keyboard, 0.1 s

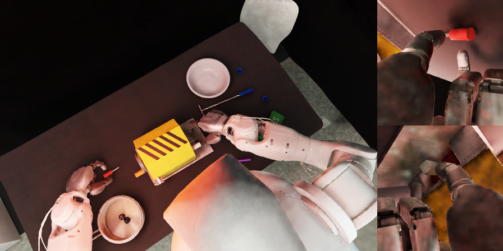R 27 996 239, -44 87 -22, 42 -2 -91, 30, tips -53 -73 197, -50 -112 198, -28 -77 96, -8 -81 89, 10 -88 81. L -307 1008 101, 41 88 23, -65 10 75, 28, tips -52 74 195, -51 110 195, -29 79 95, -10 81 92, 9 87 81. Camera 1038, 0 96 27, 100 0 0

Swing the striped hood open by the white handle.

R> z3 L> a1 r5 z2
